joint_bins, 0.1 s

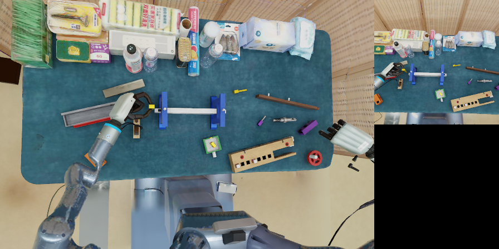R joints 14 -72 87 -30 -31 -98 -131, 345 -428 239, 4 7 -100, 34 94 8, 30, tips -18 96 117, -36 120 140, -40 78 98, -55 78 85, -68 79 71. L joints -33 -79 -10 -66 99 49 -73, 446 217 150, 0 -96 -28, 100 -1 2, 13, tips -7 100 110, 11 112 144, 17 79 86, 33 80 75, 51 81 70. Camera 352 246 948, 4 -20 -98, -1 -98 20

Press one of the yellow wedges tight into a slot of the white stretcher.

128 128 128 128 128 128 128 88 128 128 128 128 128 128 128 128 128 128 128 128 128 128 128 129 122 126 129 125 127 135 0 128 128 128 128 128 128 128 128 128 128 128 128 128 128 128
